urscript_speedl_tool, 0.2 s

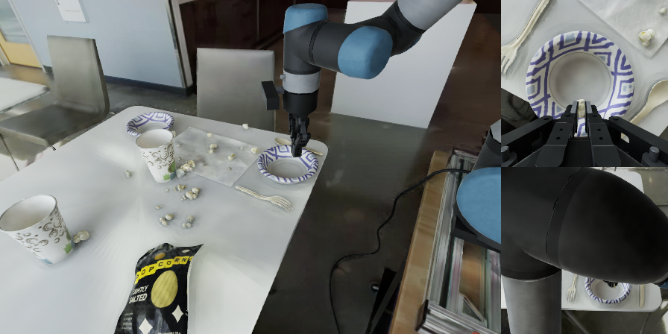R 95 387 563, 0 100 0, -9 0 100, 8. Camera 457, -3 62 79, 100 4 0

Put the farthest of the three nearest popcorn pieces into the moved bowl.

speedl(in_tool([0.005, 0.005, -0.002, 0.00, 0.00, 0.00]), a=5)
rq_move(255)
